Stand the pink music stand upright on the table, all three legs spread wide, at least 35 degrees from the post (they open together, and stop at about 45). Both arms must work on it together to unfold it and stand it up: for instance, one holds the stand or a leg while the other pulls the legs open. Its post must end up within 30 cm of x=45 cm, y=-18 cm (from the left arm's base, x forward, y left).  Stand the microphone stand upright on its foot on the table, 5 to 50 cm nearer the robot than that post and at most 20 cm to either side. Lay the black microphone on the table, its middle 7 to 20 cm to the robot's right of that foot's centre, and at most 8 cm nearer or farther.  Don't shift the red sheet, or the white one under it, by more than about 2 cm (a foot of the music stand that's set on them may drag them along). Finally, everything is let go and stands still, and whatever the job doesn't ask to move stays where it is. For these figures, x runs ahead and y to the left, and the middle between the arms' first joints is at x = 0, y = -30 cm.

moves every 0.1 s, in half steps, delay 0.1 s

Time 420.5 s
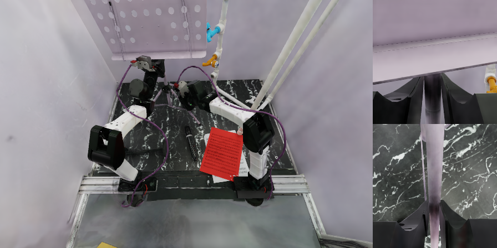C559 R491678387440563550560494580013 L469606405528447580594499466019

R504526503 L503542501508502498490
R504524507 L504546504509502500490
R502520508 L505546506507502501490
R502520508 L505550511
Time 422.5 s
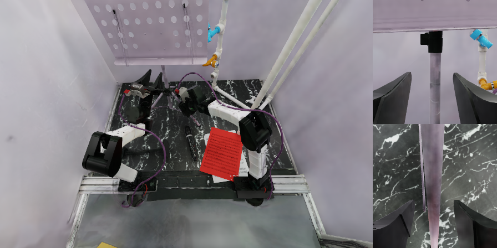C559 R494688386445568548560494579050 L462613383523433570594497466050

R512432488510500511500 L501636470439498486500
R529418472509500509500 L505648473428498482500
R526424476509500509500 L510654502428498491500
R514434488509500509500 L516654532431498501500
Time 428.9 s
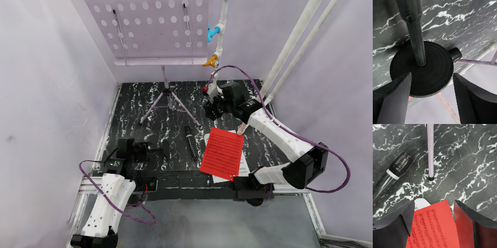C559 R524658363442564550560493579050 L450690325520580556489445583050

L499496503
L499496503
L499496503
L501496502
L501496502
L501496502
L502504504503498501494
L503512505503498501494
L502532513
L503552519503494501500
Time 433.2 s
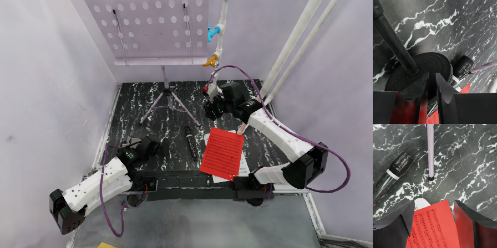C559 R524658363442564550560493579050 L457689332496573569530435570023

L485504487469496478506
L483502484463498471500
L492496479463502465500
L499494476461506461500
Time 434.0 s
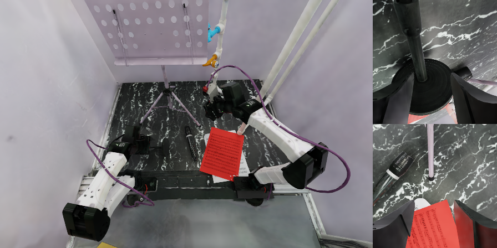C559 R524658363442564550560493579050 L447693331510591540501460592044

L519518484480512468500
L523528488489512479500
L523532493496512484500
L520530499501508488500
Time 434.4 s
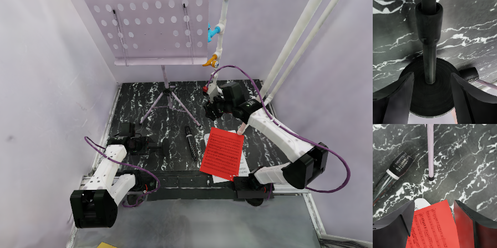C559 R524658363442564550560493579050 L448697330519594529499470595044

L516522505503506492500
L514514506505506493500
L513512507504504494500
L513512505504504494500
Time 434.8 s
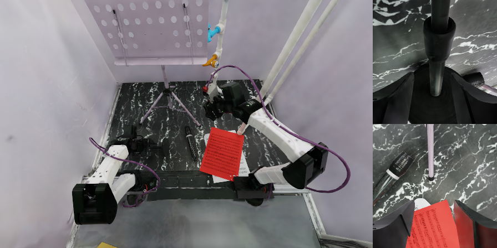C559 R524658363442564550560493579050 L449702330521593529499471596044

L513512503502504495500
L513510503502504495500
L512504501502504495500
L512500501501502493500
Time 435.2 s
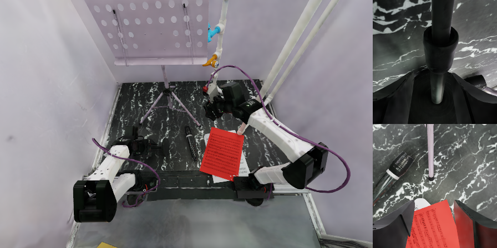C559 R524658363442564550560493579050 L449705330521593529500470595044

L511498499501502493460
L510498497499502494460
L509498496499502494470
L509500491497502495486
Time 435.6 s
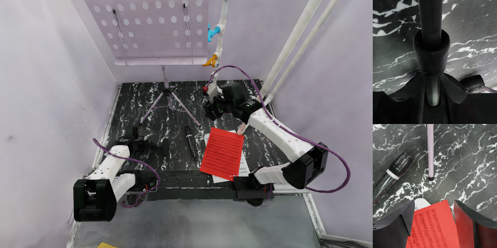C559 R524658363442564550560493579050 L449705331522593531500468595016

L509500491497502495485
L509500491497502495485
L509500491497502495490
L509500491497502495490
L507500492497502495490
L506500495
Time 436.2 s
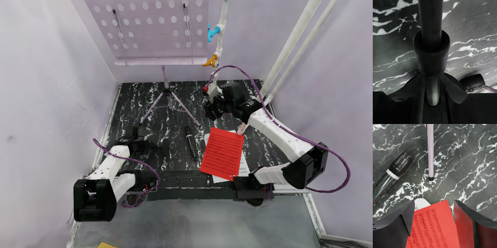C559 R524658363442564550560493579050 L450705331523592531500469595016

L503500496
hold
hold
hold
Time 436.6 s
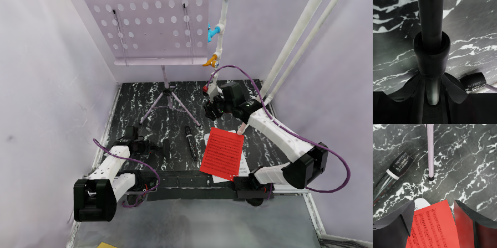C559 R524658363442564550560493579050 L450705331524592530500469595016

L499488498500502504490
L498476501504504507490
L496444502511508517490
L496412509518512527490
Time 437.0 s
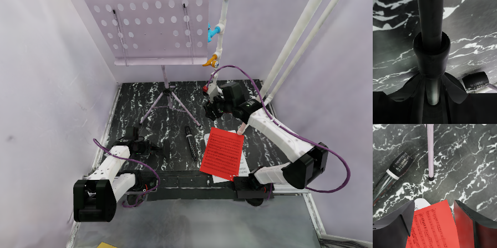C559 R524658363442564550560493579050 L451705329525593528501471596016

L494392528529516537490
L495384543538516541490
L494414546540516545490
L494438546539512547490
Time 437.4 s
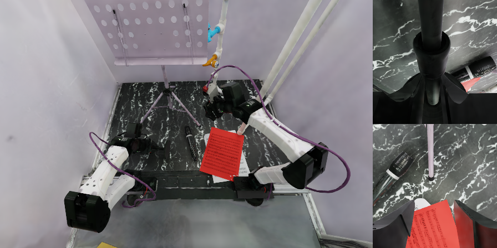C559 R524658363442564550560493579050 L453694328516594531518466592016

L494456550541510547490
L497454562547508546490
L501450573553506543490
L505444582556506541490
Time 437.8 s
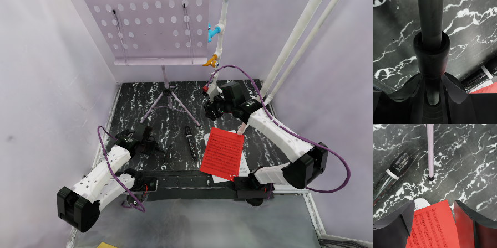C559 R524658363442564550560493579050 L455694326501593537540466585016

L510438591561506537490
L514434596563506536490
L517430597566508534490
L519428596566510534490
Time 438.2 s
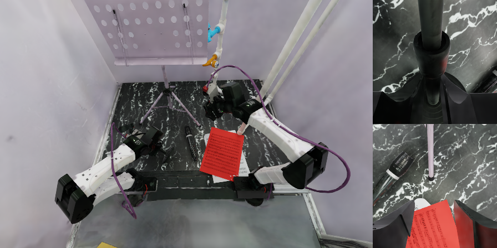C559 R524658363442564550560493579050 L456695328489587547558467575016

L520426595566510534490
L521426592566510534490
L521426588565510537490
L519428584565512537490
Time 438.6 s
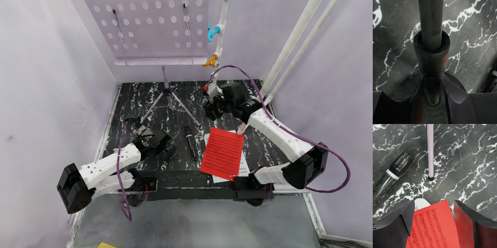C559 R524658363442564550560493579050 L460694333482575563575468558016

L516430581563510538490
L514430578563510538490
L514432573564510540490
L514432569564510540490
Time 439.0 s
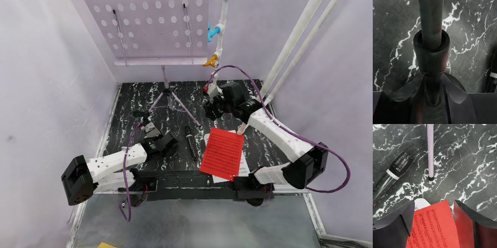C559 R524658363442564550560493579050 L464692338481561577587475542016

L515432566563510540490
L514432564562510539490
L511444559561508537490
L511454553560508535490
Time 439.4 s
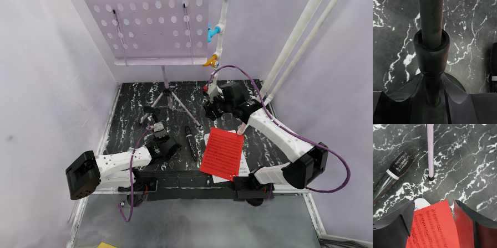C559 R524658363442564550560493579050 L467692343483546587595486526016

L505462542554504529490
L501470533544500521490
L498474523536496514490
L495478518527494509490
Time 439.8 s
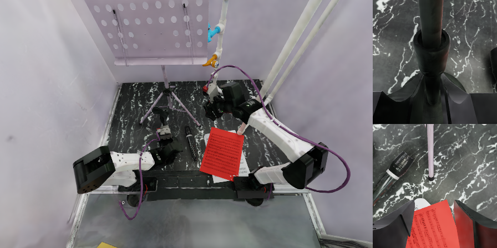C559 R524658363442564550560493579050 L468693347486525596599499515016

L495482513523494506490
L494480510520494504490
L492486506517494503490
L491490504515494504490
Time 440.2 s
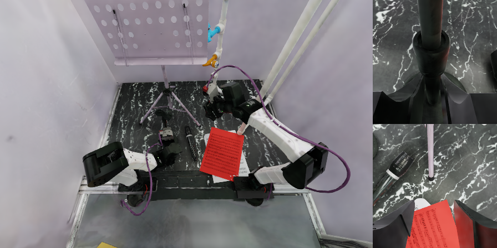C559 R524658363442564550560493579050 L469694348487519597599502513016

L489494505513494505490
L488492504511492504490
L487490502508492503490
L487488502507492501490
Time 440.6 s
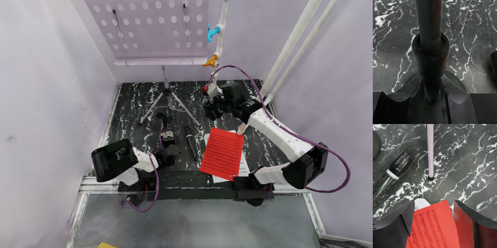C559 R524658363442564550560493579050 L469695349488515598599502512016

L487488502505492502490
L487488502505492502490
L487488502505490502490
L489488501505490502490
